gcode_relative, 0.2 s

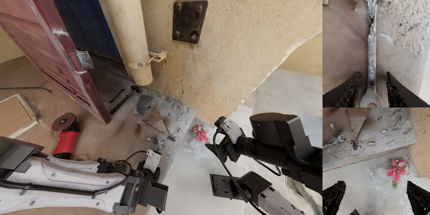R 160 -188 468, 41 44 -79, 73 -68 0, 93. L 42 77 312, 41 -11 -91, -28 -96 -1, 40. Camera 24 6 865, 58 10 -81, 10 -99 -5

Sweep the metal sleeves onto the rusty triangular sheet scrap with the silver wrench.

T1 G91 G1 X0.0 Y0.0 Z0.0 A0.0 B0.0 C0.0 S94.0
T2 G91 G1 X0.4 Y-1.1 Z-0.6 A0.0 B0.0 C0.0 S39.8
